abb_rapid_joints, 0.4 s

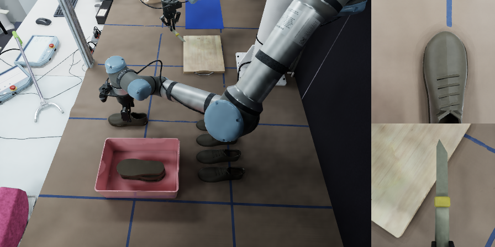R joints 48 -61 88 -76 134 -66, 514 -234 98, -14 22 -97, 84 54 0, 17. L joints -60 -123 -70 -106 -128 -41, 668 420 88, -1 0 -100, -1 -100 0, 87. Camera 382 1123 1031, 2 -57 -82, -100 -3 -1
T_ROB_R: MoveAbsJ [47.6,-61.1,88.1,-75.9,134.3,-65.6], vmax, fine, tool0;
T_ROB_R: g_MoveTo 17.3;
T_ROB_L: MoveAbsJ [-59.6,-123.5,-69.6,-105.6,-128.1,-40.9], vmax, fine, tool0;
T_ROB_L: g_MoveTo 87.5;

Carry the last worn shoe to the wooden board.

T_ROB_R: g_MoveTo 0.3;
T_ROB_L: MoveAbsJ [-58.2,-125.5,-67.3,-106.8,-127.5,-42.3], vmax, fine, tool0;
